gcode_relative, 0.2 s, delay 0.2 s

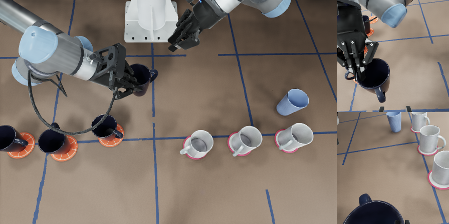R 487 -53 210, -5 65 -76, 99 -8 -14, 10. L 386 59 292, 10 -64 -76, -99 1 -14, 33. Camera 836 -5 808, -40 7 -92, 6 100 5

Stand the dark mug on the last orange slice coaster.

T1 G91 G1 X10.3 Y-55.0 Z0.7 A-0.1 B-0.3 C-4.4 S0.0
T2 G91 G1 X-0.2 Y-0.4 Z-0.3 A0.0 B0.0 C0.0 S33.5
